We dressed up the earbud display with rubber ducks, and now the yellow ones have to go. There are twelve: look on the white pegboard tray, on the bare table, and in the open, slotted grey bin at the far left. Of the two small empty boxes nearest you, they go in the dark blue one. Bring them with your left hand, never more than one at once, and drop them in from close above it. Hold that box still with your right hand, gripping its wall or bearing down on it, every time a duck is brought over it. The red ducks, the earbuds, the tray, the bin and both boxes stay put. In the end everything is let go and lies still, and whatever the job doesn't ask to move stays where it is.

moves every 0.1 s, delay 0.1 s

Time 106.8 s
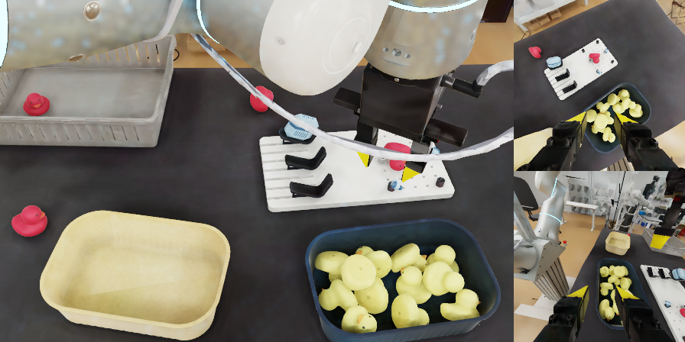C548 R569628331423564496486489598038e667539228 L535619360508599514587500451041e430523281

done
